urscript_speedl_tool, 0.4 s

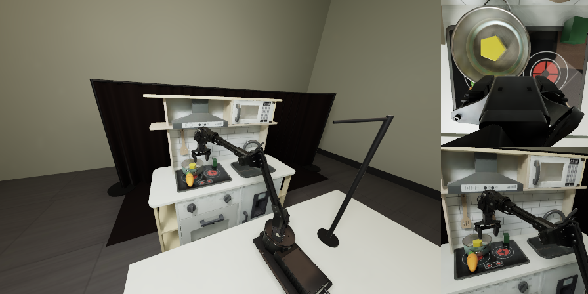R -89 309 602, -7 98 16, 92 1 38, 50. Camera 405, 1 37 93, 100 -4 0

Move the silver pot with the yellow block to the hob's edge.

speedl(in_tool([0.000, 0.004, 0.011, -0.05, -0.01, 0.01]), a=5)
rq_move(2)
